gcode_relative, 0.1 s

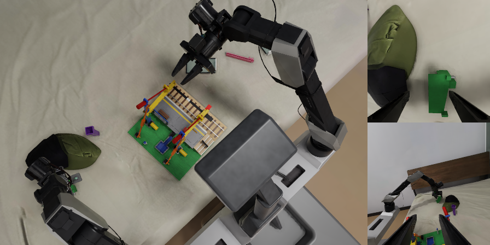R 422 -74 368, -6 96 -27, 98 0 -21, 35. L 488 453 72, 21 26 -94, -94 32 -13, 65. Camera 207 104 1060, 15 -14 -98, -67 -74 0

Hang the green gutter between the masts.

T1 G91 G1 X0.0 Y0.0 Z0.0 A0.0 B0.0 C0.0 S34.4
T2 G91 G1 X-1.2 Y4.2 Z-0.5 A0.5 B0.3 C-0.2 S65.4
